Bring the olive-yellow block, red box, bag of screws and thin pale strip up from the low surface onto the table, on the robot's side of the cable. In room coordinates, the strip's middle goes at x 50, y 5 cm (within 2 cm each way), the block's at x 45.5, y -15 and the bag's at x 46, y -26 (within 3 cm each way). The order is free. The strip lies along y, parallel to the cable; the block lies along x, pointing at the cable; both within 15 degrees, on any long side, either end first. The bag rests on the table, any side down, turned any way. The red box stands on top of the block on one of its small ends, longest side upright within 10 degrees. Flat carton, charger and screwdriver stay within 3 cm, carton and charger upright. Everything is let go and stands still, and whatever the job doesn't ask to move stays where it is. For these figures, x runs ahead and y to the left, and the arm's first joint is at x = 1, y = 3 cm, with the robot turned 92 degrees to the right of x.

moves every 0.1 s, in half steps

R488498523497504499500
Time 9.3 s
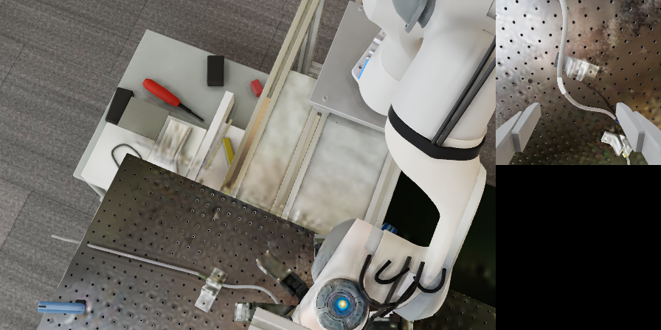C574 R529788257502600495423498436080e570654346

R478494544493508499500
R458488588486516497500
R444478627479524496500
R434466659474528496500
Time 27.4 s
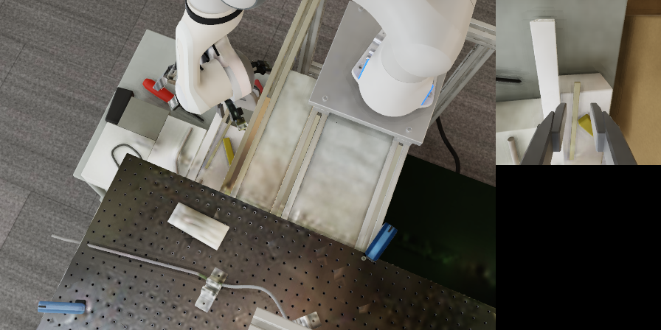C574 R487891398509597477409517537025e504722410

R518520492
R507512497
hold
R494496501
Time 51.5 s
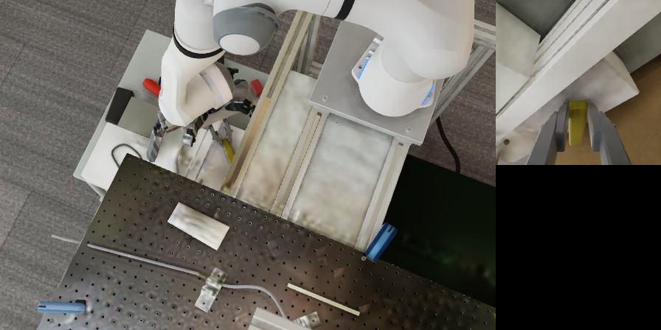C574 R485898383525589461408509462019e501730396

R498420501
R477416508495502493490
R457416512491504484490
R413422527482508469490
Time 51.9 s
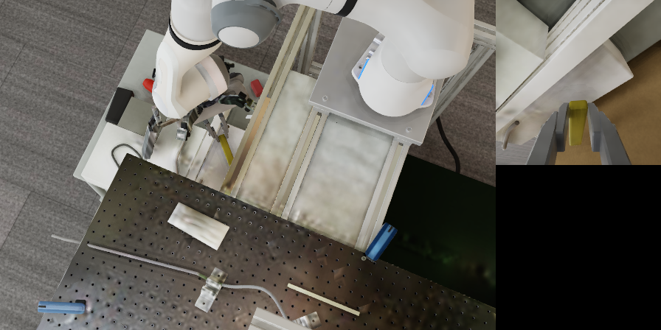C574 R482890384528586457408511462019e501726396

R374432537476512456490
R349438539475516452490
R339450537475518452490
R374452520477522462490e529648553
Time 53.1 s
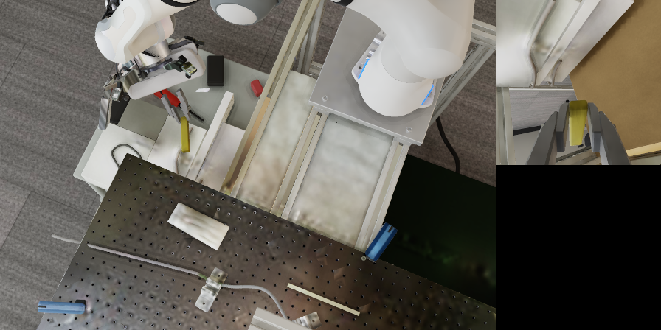C574 R461859384535567435407530480019e503715403

R593340412510526518490
R608330403512526519490
R616326400514526518490
R619332398516528517490
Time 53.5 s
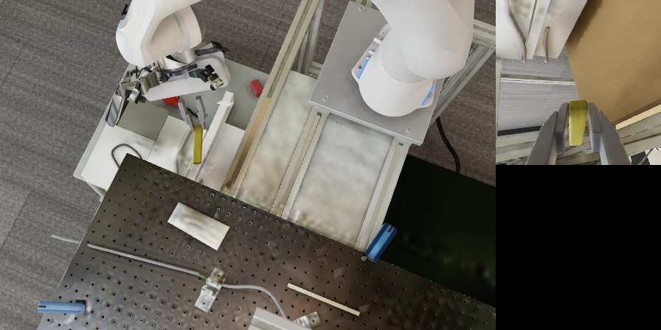C574 R473840371522572435403523493019e511687397

R620342400518528516490
R621356397520528515490
R623368396520528515490
R624384389522530515490
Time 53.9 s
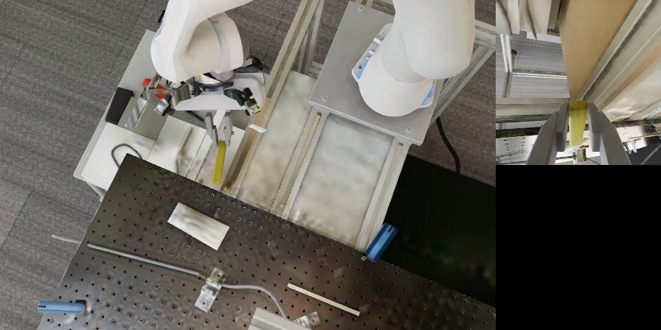C574 R488822354508578438402517508019e527664388

R623396386523530514490
R618414379525528513490
R608426372526528510490
R592444364527526506490
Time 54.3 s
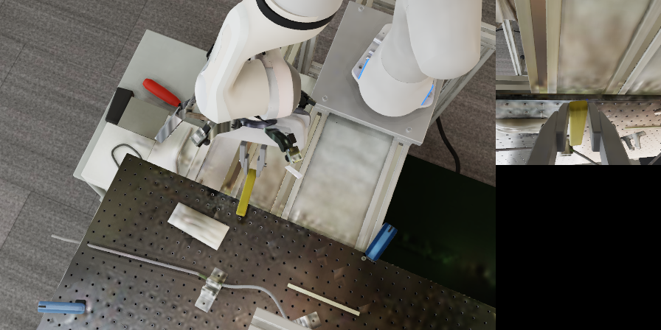C574 R505812334496585447404510524019e545653375

R578460359526526504490
R551480367522528501490
R528498374519528498490
R491522408514522496490
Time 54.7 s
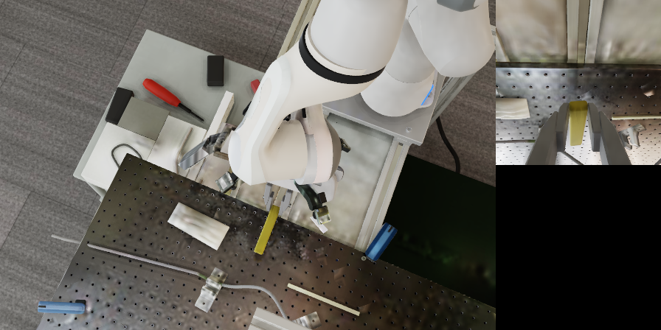C574 R515809313490590458407506535019e551652364

R465546439511518495490
R447560479507514495490e428554450
R440566507507512497490
R450554515506508498490
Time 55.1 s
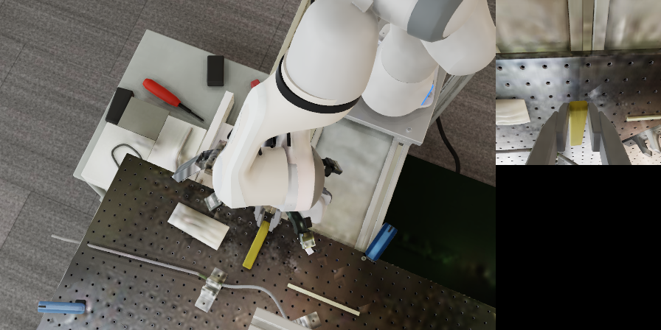C574 R509816309489592461409507541019e543658358

R461540510
R474522500
R479512496
R487504495
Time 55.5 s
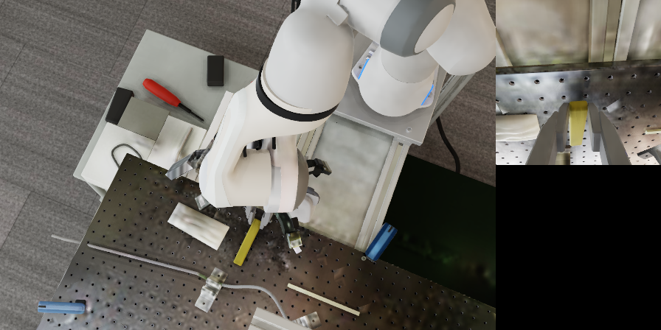C574 R505821311490592463409507542019e538662356

R491498495
R494496496
R496496495
R496496495
R496496495
R496496495
R497496497
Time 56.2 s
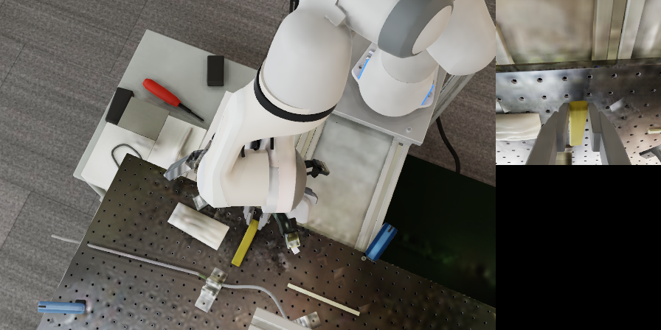C574 R504821310490592463409507542019e538663356

R499496498
hold
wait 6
R500498500500502500519
R500498500500502500519
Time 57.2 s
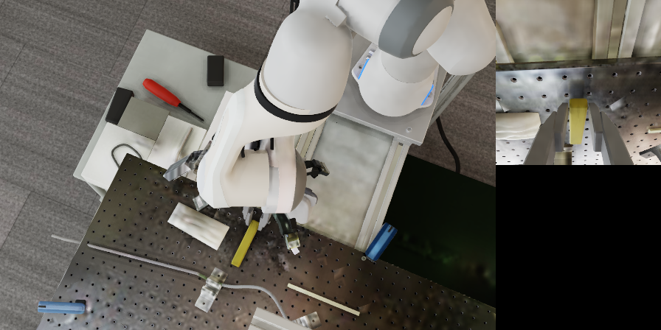C574 R504821310489592463409506541028e538663356

R500498500500502500516
hold
hold
hold
hold
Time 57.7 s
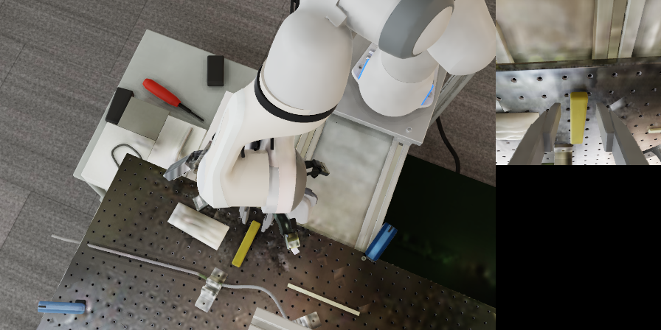C574 R504821310489592463409506542037e538662356

R500476500
R501454502
R505436517497494508509
R511422535495488513509
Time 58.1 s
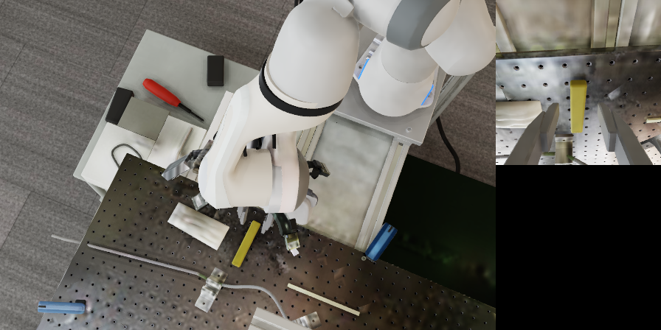C574 R503816309488591462409505542043e541660359

R518434582488474527505
R526448615482460538500
R514474653474450542500
R503492678473446538500
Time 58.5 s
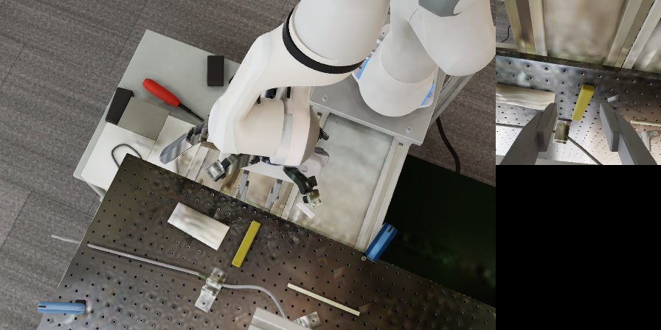C574 R504809324481585450403492523045e550652367

R477510682475448522500
R455522677480452509500
R434540664488458497500
R423558653494460487500
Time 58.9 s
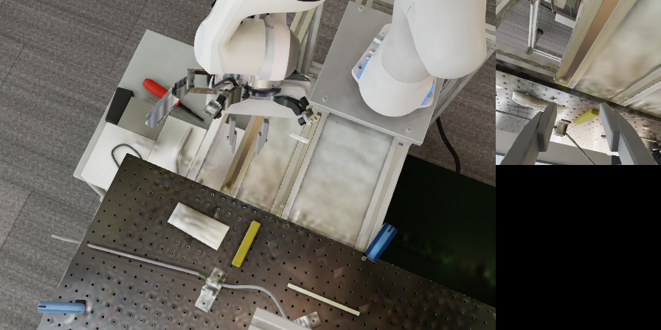C574 R497809351488577438401486501045e546652380

R427584643500462480500e361584536
R433608636502464475500e346606528
R450634635502466475500
R467652639502468475500
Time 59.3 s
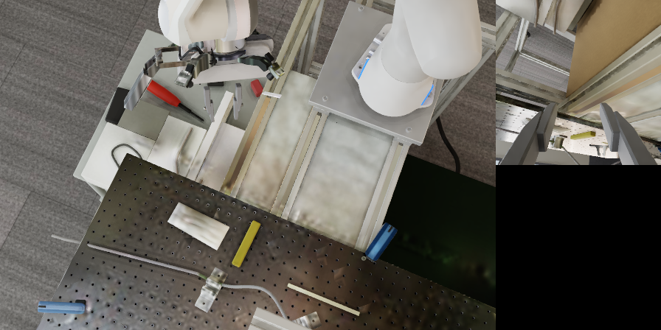C574 R488816369502577437401491486045e532660386

R484666640500470476500
R498672641497470477500
R508674638495472478500
R512676634494472481500
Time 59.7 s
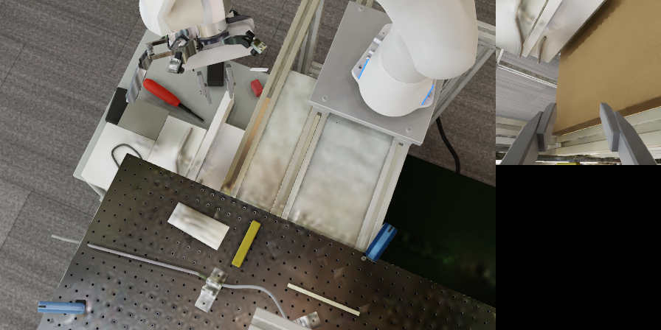C574 R484838391518577438404500473045e513682393

R521678628495474483500
R529680622495476483500
R546680615496478486500
R559680612498480490500
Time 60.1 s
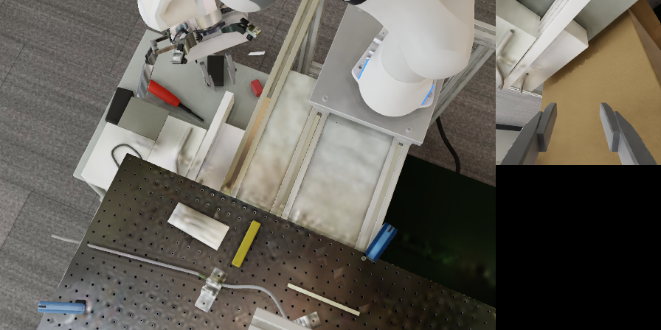C574 R486860409527575440407505465045e504706402

R580676605500482496500
R596672600502486499500
R602664589506490504500
R601660578507492506500
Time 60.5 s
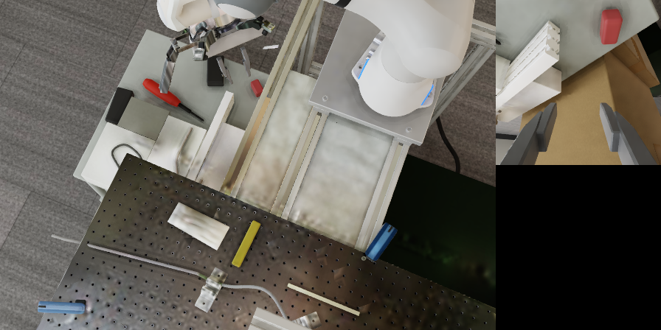C574 R498882424529577443408505460045e504725411

R583642556505494507500
R563626534502496506500
R539606514e533588545
R525592502e530576539
